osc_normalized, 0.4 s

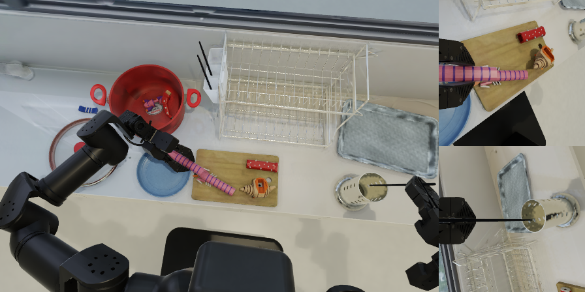R 324 -428 329, 78 -7 -63, 20 97 14, 5. L 354 170 88, -14 -56 -82, -91 40 -12, 29. Camera 147 35 1019, 29 4 -96, 13 -99 0

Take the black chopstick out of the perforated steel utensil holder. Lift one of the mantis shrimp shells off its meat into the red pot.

[0.182, 0.162, 0.141, 0.597, 0.078, -0.268, 1.00, -0.098, 0.358, -0.116, -0.069, -0.065, -0.144, 1.00]
